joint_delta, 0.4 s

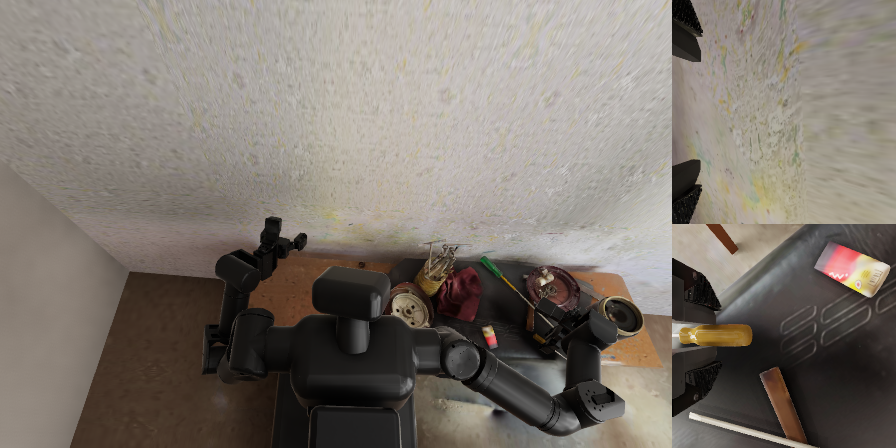R joints 57 -58 -46 -83 7 8 69, 139 -697 84, 0 3 -100, 77 -64 -1, 19. L joints -2 24 10 -140 56 78 23, 480 214 245, 81 -20 -56, -22 -98 3, 82. Camera -175 32 1387, 51 1 -86, 2 -100 0

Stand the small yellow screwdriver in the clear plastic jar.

R515533381355441562615481 L522586490497550428436493
